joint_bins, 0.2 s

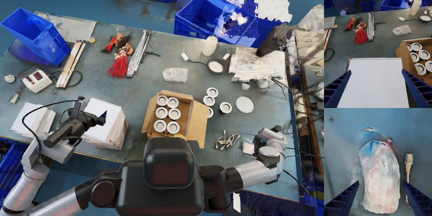R joints -36 -84 74 -48 -116 49 -18, 211 -673 23, -6 -20 -98, -97 25 1, 85. L joints 66 78 102 -141 107 51 74, 342 313 454, 79 -22 -57, -30 -95 -5, 103. Camera 24 6 1213, 39 -2 -92, -1 -100 2

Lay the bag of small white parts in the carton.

129 129 128 129 127 127 128 112 128 128 128 128 128 128 128 255
